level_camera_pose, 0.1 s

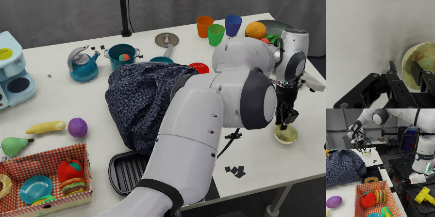R 418 927 750, 7 96 -27, 24 -27 -93, 30. Camera 965, 0 75 66, 100 0 0
R605732437507596473524473407030

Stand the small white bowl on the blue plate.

R604732437506596474523474406000
